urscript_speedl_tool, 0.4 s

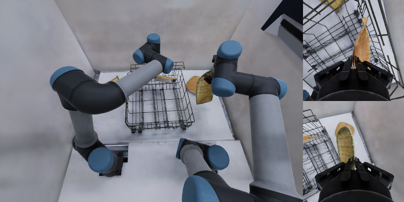R 354 560 453, 26 94 20, 92 -18 -36, 8. L 23 705 665, 5 100 -3, 41 1 91, 9. Camera 934, 0 85 53, 100 1 0

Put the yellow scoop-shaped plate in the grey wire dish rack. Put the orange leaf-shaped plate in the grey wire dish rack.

speedl(in_tool([0.001, -0.005, 0.002, 0.01, 0.00, -0.01]), a=5) # right
rq_move(254) # right
speedl(in_tool([0.002, 0.000, -0.001, 0.00, -0.01, 0.01]), a=5) # left
rq_move(254) # left
